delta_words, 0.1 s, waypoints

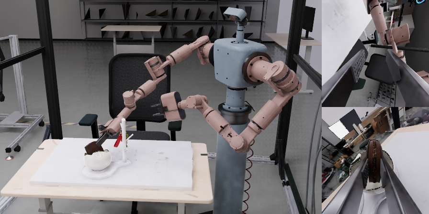R -327 813 1660, -48 35 -80, -65 47 60, 18. L -34 686 1826, -73 36 59, -27 -93 23, 42. Camera 933, 0 34 94, 100 0 0

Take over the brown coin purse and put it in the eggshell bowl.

R down 1 tipaway 0 close 5 L right 1 away 3 tipaway 0 close 1
